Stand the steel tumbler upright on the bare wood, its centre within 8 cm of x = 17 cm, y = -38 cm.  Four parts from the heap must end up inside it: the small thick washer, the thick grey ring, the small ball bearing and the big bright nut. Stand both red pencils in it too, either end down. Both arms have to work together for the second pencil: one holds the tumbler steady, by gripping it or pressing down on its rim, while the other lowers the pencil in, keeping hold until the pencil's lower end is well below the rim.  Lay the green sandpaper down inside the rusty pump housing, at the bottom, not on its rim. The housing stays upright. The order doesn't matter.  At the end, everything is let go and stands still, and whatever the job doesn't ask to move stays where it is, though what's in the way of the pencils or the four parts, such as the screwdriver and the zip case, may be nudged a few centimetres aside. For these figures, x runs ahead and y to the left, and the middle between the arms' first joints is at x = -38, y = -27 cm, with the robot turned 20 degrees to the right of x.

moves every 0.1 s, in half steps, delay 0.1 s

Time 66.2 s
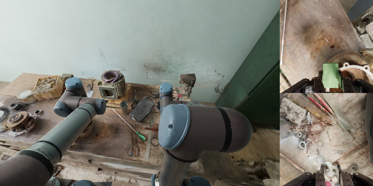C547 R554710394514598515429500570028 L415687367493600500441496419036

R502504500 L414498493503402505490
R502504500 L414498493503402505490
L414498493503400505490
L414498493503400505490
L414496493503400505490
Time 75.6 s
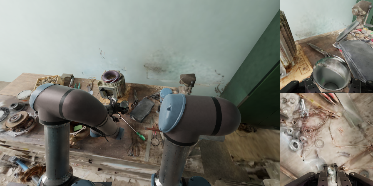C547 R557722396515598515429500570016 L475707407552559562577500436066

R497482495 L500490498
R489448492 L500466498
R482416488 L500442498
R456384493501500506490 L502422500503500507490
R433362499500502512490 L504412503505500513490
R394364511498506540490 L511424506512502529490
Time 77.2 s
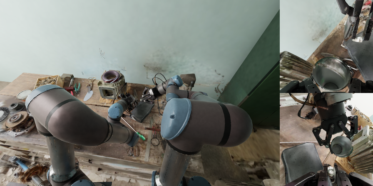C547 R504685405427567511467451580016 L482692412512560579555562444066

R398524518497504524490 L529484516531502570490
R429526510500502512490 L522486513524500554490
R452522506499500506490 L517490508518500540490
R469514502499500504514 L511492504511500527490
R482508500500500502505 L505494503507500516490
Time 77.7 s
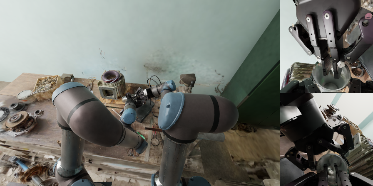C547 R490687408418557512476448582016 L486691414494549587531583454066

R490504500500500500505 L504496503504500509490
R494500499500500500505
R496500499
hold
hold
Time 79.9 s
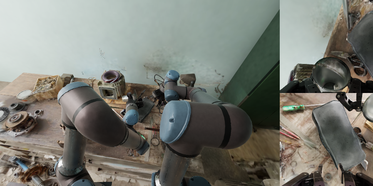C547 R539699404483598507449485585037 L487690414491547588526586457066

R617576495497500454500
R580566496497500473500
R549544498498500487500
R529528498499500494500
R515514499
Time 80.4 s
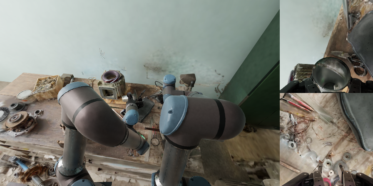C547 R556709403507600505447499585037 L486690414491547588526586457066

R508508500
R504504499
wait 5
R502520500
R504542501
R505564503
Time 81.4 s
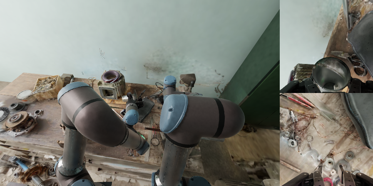C547 R557711403508600505447500585037 L486690414491547588526586457066

R505578503
R505570503
R504558503
R502538500
R502522500
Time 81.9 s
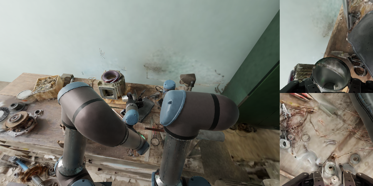C547 R558721404508600505447500585037 L487690414491547588526586457066

R500512500
R500506500
R500502500500502500463
R500498500500502500463
R500498500500502500463
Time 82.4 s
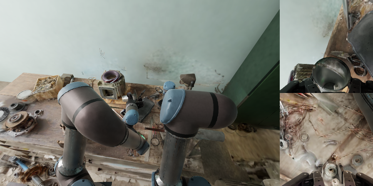C547 R558723404508600505447500585036 L487690414491547588526586457066

hold
R500498500500500500474
R500498500500500500474
R498488500500500500474
R498478500
R492444498
R488412500
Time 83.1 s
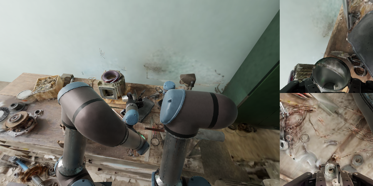C547 R558722403508600504448500585026 L487690414491547588526586457066

R463382501501500506490
R439362500502498513490
R397362504505498538490
R362370507506498560490
R331382508509498586490
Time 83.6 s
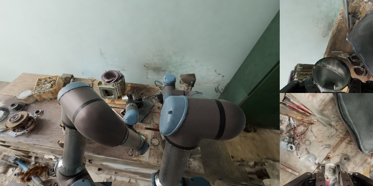C547 R551706403501600505448497585026 L487690414491547588526586457066

R310390510510498602490
R300394512512498613490
R295394515513500619490
R299404514511500617490
R305412515510500612490
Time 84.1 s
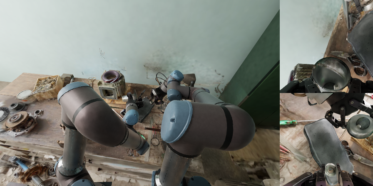C547 R523691405452587509457467584026 L487690414491547588526586457066

R325448515509500588490
R346480516507500565490
R375508513504500540490
R398526510501500523490
R427526508502498511490
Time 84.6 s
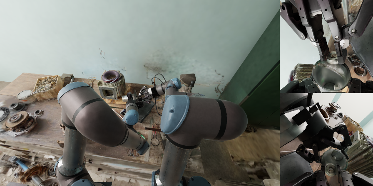C547 R498684407420559513475449582026 L487690414491547588526586457066

R450524504
R469516502502498502514
R482508500500500502505
R490504500500500500505
R494502499500500500505
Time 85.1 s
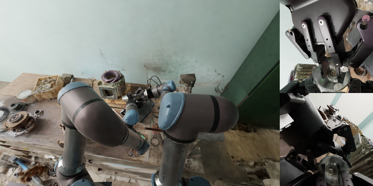C547 R491687408418556512477448582028 L487690414491547588526586457066

R496502499
hold
hold
hold
hold
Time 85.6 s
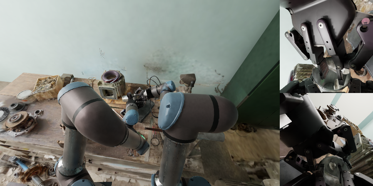C547 R490687408418556512477448582030 L487690414491547588526586457066

hold
R508494500
R515488497
R546476495498504498500
R573464494495508497500
R612480500483528484510
R642500506471546472510
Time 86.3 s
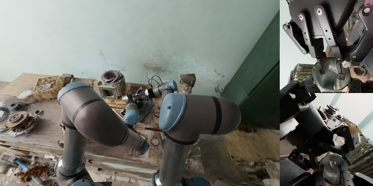C547 R494685407419557513477449583030 L487690414491547588526586457066

R666528516457568459510
R685552521447586448510
R696566528441596441500
R704574529437604438500
R706578530436606436500
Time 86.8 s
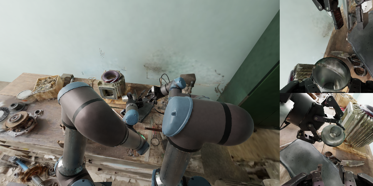C547 R518691409440577522500472596041 L487690414491547588526586457066

R708576530436608436500
R699578534439602439500
R690578539443598441500
R650572557454576454500
R613568574468556465500
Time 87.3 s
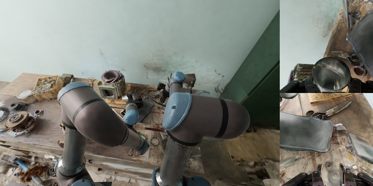C547 R548703414479597514546497589041 L487690414491547588526586457066

R573552570480534478500
R544540562488518487500
R524526542495508495500
R513514527
R507506514
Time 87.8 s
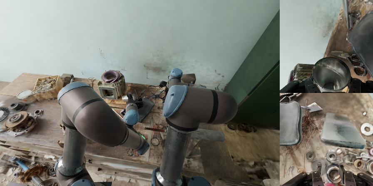C547 R559711423493600506562500579041 L487690414491547588526586457066

R505502507
R503500505
hold
hold
hold
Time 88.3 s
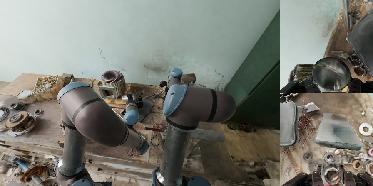C547 R560711425493600506562500579041 L487690414491547588526586457066

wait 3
R493520507
R487542516498502500500
R484558517
R485566515
R488562510
R491554504
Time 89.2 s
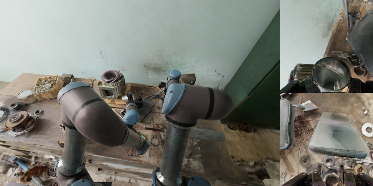C547 R559717427493600505562501578041 L487690414491547588526586457066

R491540504502500500500
R491530502504500503500
R487518505507500507500
R484510509510500510500
R484506509510500512500
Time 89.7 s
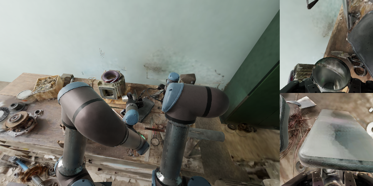C547 R557723428492599506563500578041 L487690414491547588526586457066

R486504509510500512500
R489504506508500510500
R493502505505500505500
R496502501504500503460
R496500499502500500460
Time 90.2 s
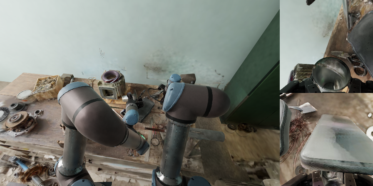C547 R555723429486598511563500578041 L487690414491547588526586457066

R496500497500500500460
hold
R498498498500500500472
R498498498500500500472
R498498500500500500472
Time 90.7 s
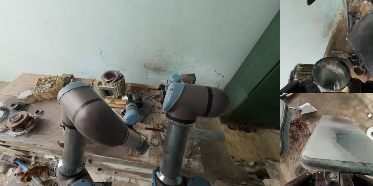C547 R555723429486598511563500578028 L487690414491547588526586457066

R496498501503500505490
R493496505505500507490
R493492507506500509490
R494490509508500510490
R496472507509500508490
R499454506509500508490
R504450501505500505490
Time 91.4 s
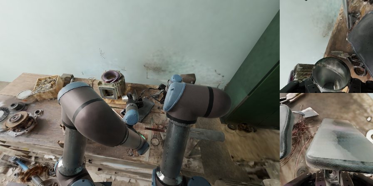C547 R554722429482597514563500578028 L487690414491547588526586457066

R507450495
R510440471
R513426447502498502490
R485414425511484508490
R455406411520470514490
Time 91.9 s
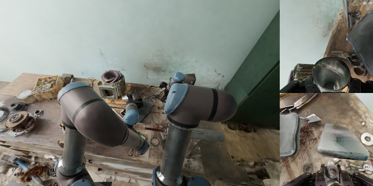C547 R554713427480597516562500578028 L487690414491547588526586457066

R407404418536446526490
R368402428548424534490
R338400443559408543490
R320398451566398546490
R311398455570392549490
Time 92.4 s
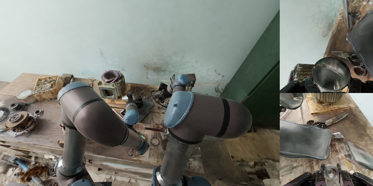C547 R540699415461589524537492592028 L487690414491547588526586457066

R306396458573390552490
R308406461570394549490
R313414464566400548490
R331448476552424537490
R349482488539444528490
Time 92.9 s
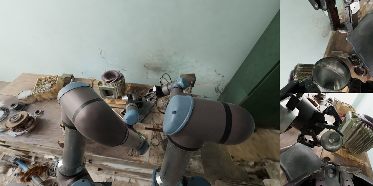C547 R511685409427566519489461592027 L487690414491547588526586457066

R378508498525466517490
R401526504514480509490
R431526506507490506490
R454524507
R473516505502498502514
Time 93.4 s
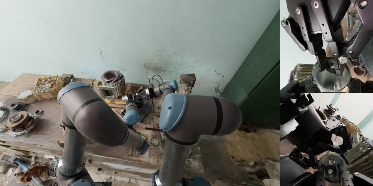C547 R493685408418556513477448582027 L487690414491547588526586457066

R483510503500500500505
R491506502500500500505
R496502501500500500505
hold
hold
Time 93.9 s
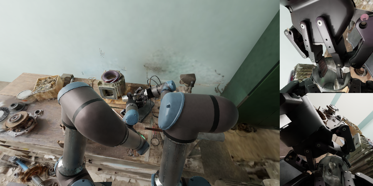C547 R490687408418556512477448582033 L487690414491547588526586457066

hold
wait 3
R508496500
R515490499
R542480496501500496500
R567466493500502490500
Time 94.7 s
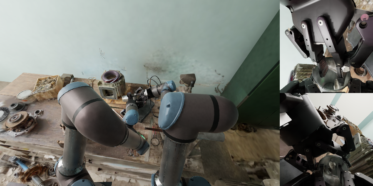C547 R491687408418556512477448582032 L487690414491547588526586457066

R603482494497504465505
R632500494496508440505
R657530499492512411505
R677554501491514386505
R689568506489518371500
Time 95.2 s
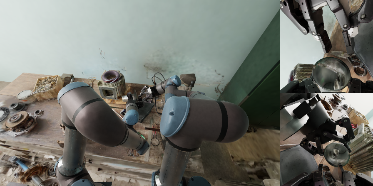C547 R506686408433573513468456584037 L487690414491547588526586457066

R696574507490518361500
R689578512491518365500
R680580516491516372500
R640588524494512401500
R604592531496510428500
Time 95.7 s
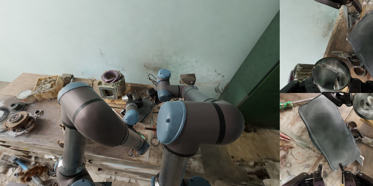C547 R534699409495599511456488589038 L487690414491547588526586457066

R565580530499506455500
R538566526499504473500
R519544516501502486500
R510526510499500494500
R505514505
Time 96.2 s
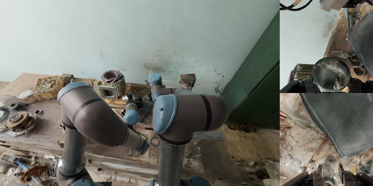C547 R544710413520598509457500590038 L487690414491547588526586457066

R502506502
hold
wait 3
R506522501
R509542504
R515564507
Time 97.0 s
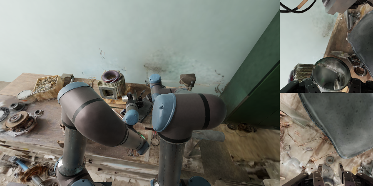C547 R544712414520597509457500590038 L487690414491547588526586457066

R517578508
R515570505
R513558505
R508538502
R506524501
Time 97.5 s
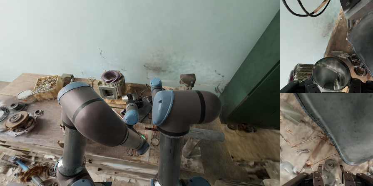C547 R547721415520597509457501590038 L487690414491547588526586457066

R502514498
R502508498
R500502498502500500462
R500500498502500500462
R500498500502500500462
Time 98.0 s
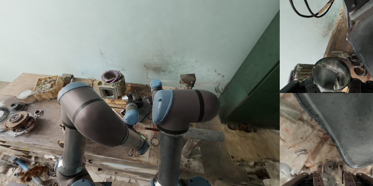C547 R547723415520597509457500590037 L487690414491547588526586457066

hold
R500496500500500500476
R500496500500500500476
R500496500500500500476
R498488500
R496482499
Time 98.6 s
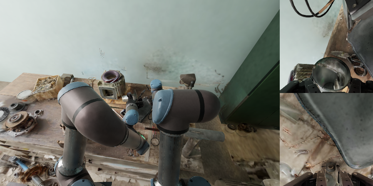C547 R547723415520597510457500590024 L487690414491547588526586457066

R491450496
R484422491
R473388480501500504490
R468366469500500510490
R435362466503496537490
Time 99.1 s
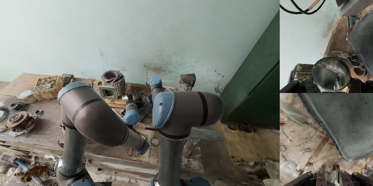C547 R546715413520598510457500590024 L487690414491547588526586457066

R407366467506492562490
R371378474508488591490
R343388478509486614490
R324394482510484631490
R313396486512482639490
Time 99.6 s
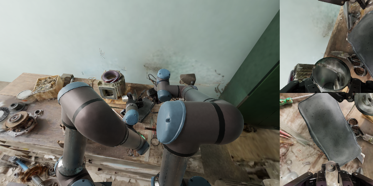C547 R530697409485598512456482588024 L487690414491547588526586457066

R316406491511484635490
R322414494511484627490
R343448501509490598490
R362484505506492569490
R390510508504496542490
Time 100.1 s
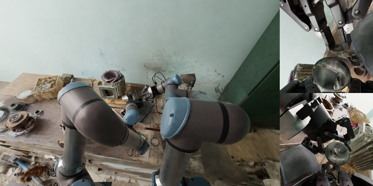C547 R503684408427567513471453583024 L487690414491547588526586457066

R409528508501498523490
R433528507500498512490
R454524505
R471518502500500502514
R484510501500500502505
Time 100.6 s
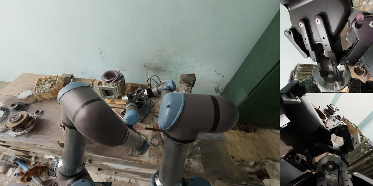C547 R490687409418556512477448582024 L487690414491547588526586457066

R490506500500500500505
R494504499500500500505
R496504499
R498504500
hold
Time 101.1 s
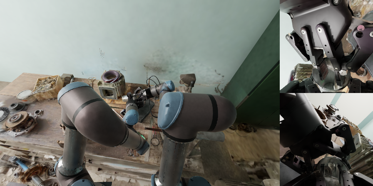C547 R489687409418556513477448582029 L486690414491547588526586457066

hold
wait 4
R508494500
R515490497
R540476492500498498500 L496500497497500495490
R564462487499496496500 L495502497496500489490
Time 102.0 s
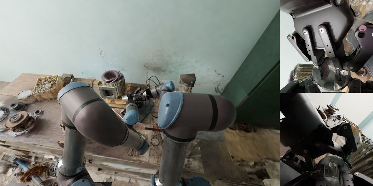C547 R489688409418556512477448582029 L487690414491547588526586457066

R590468471495482483485 L487504493487500473490
R606478458492470468485 L480506490482500458490
R619498445489454453485 L475508485475500442490
R624514431486440440490 L471508482470500429490
R630524422483432433500 L468508479465500421490
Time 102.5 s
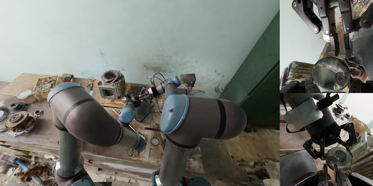C547 R502685404425566502462454580015 L485691413500554584539578451066

R633530417480428429500 L466508479464500417490
R630536414480424427500 L466506477462500415490
R629542416480422427500 L466506477462498415490
R605564413488414438500 L466506477462498415490
R582584410494406450500 L466506477464498415490
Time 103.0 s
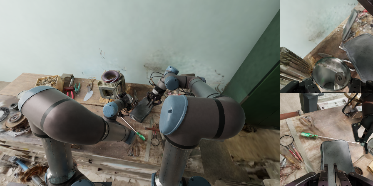C547 R522691392459587472423483562014 L480693410525564573566544439066

R549606408499400465500 L469514481467500424490
R523624407502396478500 L471528484471500431490
R508610422502414488500 L478552487479500451490
R500590439501432494500 L483572492486500467490
R498560461500456498500 L491576496492500480490
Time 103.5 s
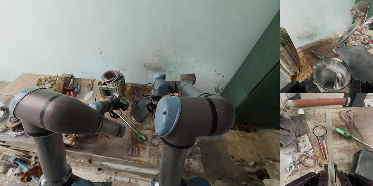C547 R529706379492591460402499517014 L476697407549561563576507435066

R499536477500474500500 L494574499496500489490
R498518489500486500500 L496556499
R499508496500494500500 L498540500
R498504498 L498524500
L498514500
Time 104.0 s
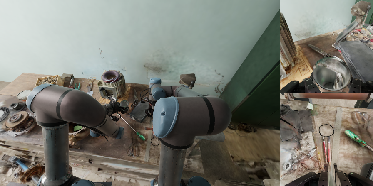C547 R529712375499591459400500502014 L475706407553559561576500435066

L498506502
L500504502
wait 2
R500502490
R500504482
R499512455496500499500
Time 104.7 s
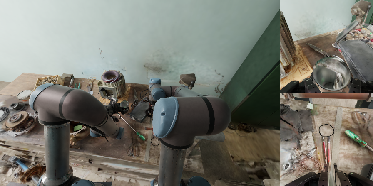C547 R529712374499591459400500502014 L475707407553559561576500435066

R498516430494500501500
R496522409490500500500
R496526397490500500500
R496530397490500500500
R496534401492500500500
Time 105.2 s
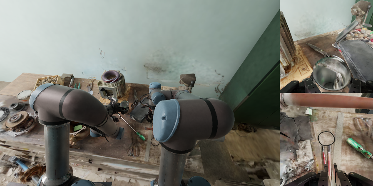C547 R528715364499590456400500502014 L475707407553559561576500435066

R498536422
R498538440
R498532461
R499526477
R498516487
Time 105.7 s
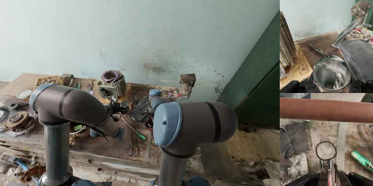C547 R528721353499588453400500502014 L475707407553559561576500435066

R499510494
R500506502502500500500
R500504510504500501500
R499502524512500500500
R498502538518500500500
